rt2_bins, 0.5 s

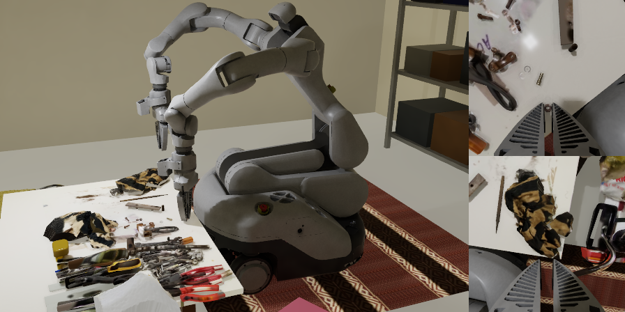R 430 -244 143, 0 0 -100, 25 -97 0, 21. L 409 167 19, 0 0 -100, -58 -82 0, 14. Base. Camera 670 1800 844, -24 -91 -34, -97 26 0

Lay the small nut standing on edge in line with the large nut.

0 128 128 128 128 128 128 207 129 128 127 127 129 128 203 128 128 128
